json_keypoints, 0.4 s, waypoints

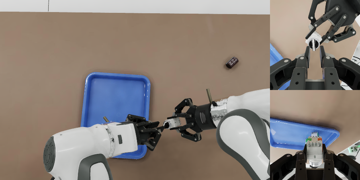R 454 -132 146, -13 63 -76, -98 -21 0, 34. L 441 -76 198, 15 -75 -65, -64 -57 51, 21. Camera 452 7 883, 16 -1 -99, 0 -100 1
{"right": {"points": [470.1, -208.1, 237.7, 480.5, -126.7, 146.1, 428.1, -137.8, 146.0]}, "left": {"points": [422.5, 13.6, 276.3, 427.7, -87.6, 208.9, 454.2, -63.9, 188.0]}}

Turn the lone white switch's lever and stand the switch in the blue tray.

{"right": {"points": [466.6, -208.6, 240.0, 461.0, -130.7, 148.3, 441.4, -134.9, 148.2]}, "left": {"points": [420.7, 16.3, 278.6, 426.1, -85.0, 211.2, 452.6, -61.2, 190.2]}}
